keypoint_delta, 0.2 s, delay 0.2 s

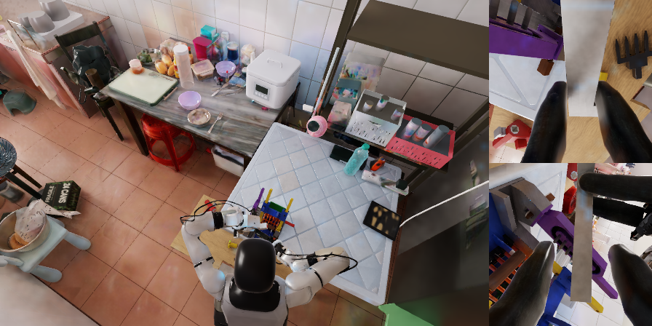R 80 1047 371, -63 35 69, -43 -90 6, 44. L 7 1073 400, 17 99 1, -3 1 -100, 22. Camera 1199, 1 82 57, 100 -2 0

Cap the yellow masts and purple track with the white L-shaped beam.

R490509496500490510501480506 L500500500501500522499500477
